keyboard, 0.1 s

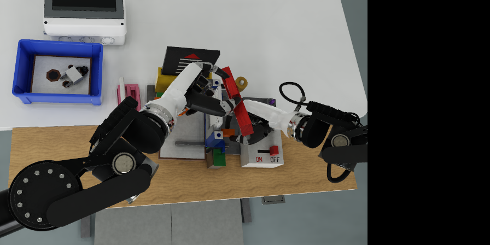R 217 656 187, -84 39 -38, -34 15 93, 16, tips -109 118 151, -123 161 166, -106 114 121, -122 112 104, -143 110 95. L 168 479 217, 98 -7 17, -14 35 93, 39, tips 48 107 187, 51 181 197, 52 125 145, 71 129 131, 93 133 126. Camera 774, 16 94 30, 99 -17 0

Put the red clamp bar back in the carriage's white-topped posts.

R> x16 L> d2 f2 w1 i2 e1 j3 x39
